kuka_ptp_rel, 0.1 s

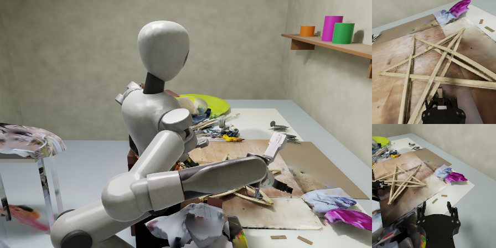R joints -70 31 82 -126 49 34 54, 254 -437 276, 75 31 -58, 38 -93 -1, 69. L joints -46 52 100 -128 -72 25 54, 291 78 36, 56 -31 -77, -62 -77 -15, 15. Camera -434 -1036 818, 46 82 -35, 87 -49 0

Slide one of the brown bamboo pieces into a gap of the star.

L: PTP_REL {A1 -0.28, A2 -0.84, A3 -0.39, A4 0.86, A5 -0.60, A6 0.23, A7 -0.11}
L: GRIP(7.9)
